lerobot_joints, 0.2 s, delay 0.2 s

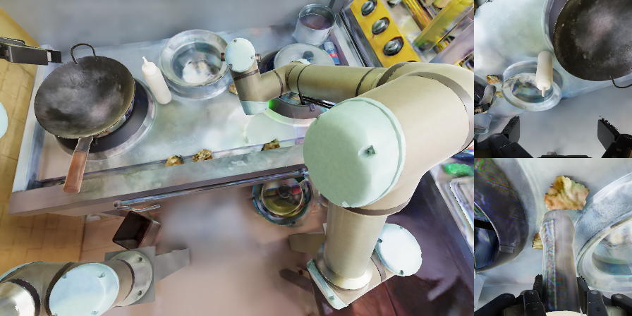R joints 109 -59 100 -172 -110 21, 702 -85 157, 70 -11 -71, 16 99 0, 41. L joints 83 -109 111 -133 -104 16, 498 380 427, 60 -30 -74, 45 89 0, 88. Camera 74 12 774, 35 -5 -94, -13 -99 0
{"right_j1.pos": 108.7, "right_j2.pos": -59.1, "right_j3.pos": 99.6, "right_j4.pos": -172.3, "right_j5.pos": -109.6, "right_j6.pos": 21.1, "right_grip.pos": 47, "left_j1.pos": 83.1, "left_j2.pos": -109.5, "left_j3.pos": 111.3, "left_j4.pos": -132.5, "left_j5.pos": -103.9, "left_j6.pos": 16.0, "left_grip.pos": 100}

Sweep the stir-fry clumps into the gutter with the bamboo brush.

{"right_j1.pos": 107.6, "right_j2.pos": -56.7, "right_j3.pos": 96.4, "right_j4.pos": -172.4, "right_j5.pos": -107.5, "right_j6.pos": 18.7, "right_grip.pos": 1, "left_j1.pos": 83.1, "left_j2.pos": -109.5, "left_j3.pos": 111.3, "left_j4.pos": -132.5, "left_j5.pos": -103.9, "left_j6.pos": 16.0, "left_grip.pos": 100}
